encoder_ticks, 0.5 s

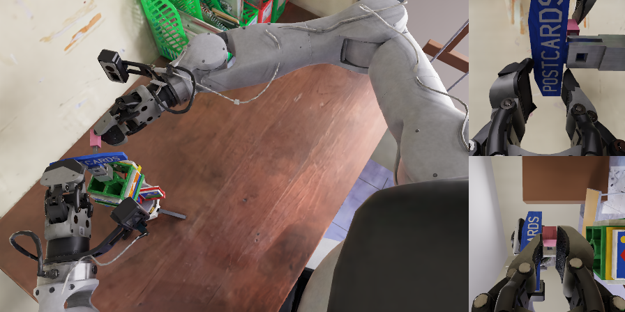R joints -10 -24 8 -93 81 -9 31, 540 -163 391, 54 84 1, 1 1 -100, 13. L joints -18 -59 26 -93 82 23 3, 535 -78 419, 47 -88 0, -1 0 -100, 27. Camera 229 -14 903, 12 -34 -93, -94 -34 0
1935,1771,2137,995,2970,1948,2397,13,1840,1372,2347,988,2984,2311,2077,27

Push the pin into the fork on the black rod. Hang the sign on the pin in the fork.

1932,1771,2136,992,2971,1948,2395,0,1840,1372,2347,988,2984,2311,2077,0
